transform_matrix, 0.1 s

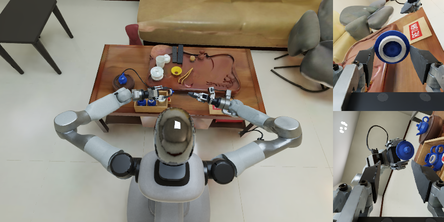R 480 -104 208, 24 97 9, 33 0 -94, 39. L 503 17 186, 25 -95 -16, -83 -13 -54, 44. Camera -157 22 1176, 47 1 -88, 4 -100 1
right matrix: 0.913 0.329 0.240 0.480 -0.255 0.003 0.967 -0.104 0.318 -0.944 0.086 0.208; gripper: 0.039
left matrix: -0.489 -0.834 0.255 0.503 -0.269 -0.133 -0.954 0.017 0.830 -0.535 -0.159 0.186; gripper: 0.044

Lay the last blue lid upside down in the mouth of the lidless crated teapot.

right matrix: 0.914 0.330 0.238 0.480 -0.252 -0.001 0.968 -0.104 0.319 -0.944 0.082 0.207; gripper: 0.040
left matrix: -0.453 -0.855 0.253 0.508 -0.394 -0.062 -0.917 0.043 0.800 -0.515 -0.309 0.186; gripper: 0.038
